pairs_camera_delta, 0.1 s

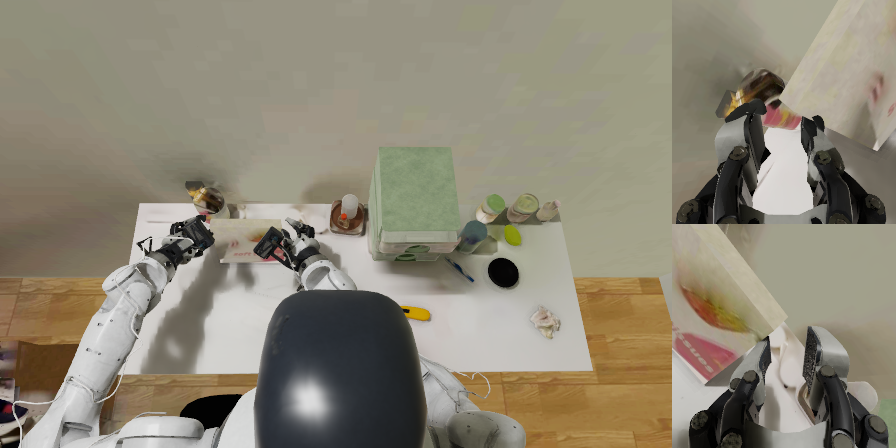R -118 6 1115, -45 -61 65, 62 -74 -26, 30. L -330 4 1110, 41 -57 71, 52 79 33, 30. Camera 1171, 2 -38 -92

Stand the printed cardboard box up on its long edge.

R: position x=+4 y=+3 z=-2 rotation rx=+3.9 ry=+0.1 rz=-0.1 grip=-1 | L: position x=+9 y=+2 z=-1 rotation rx=+3.8 ry=+0.4 rz=+0.5 grip=-1
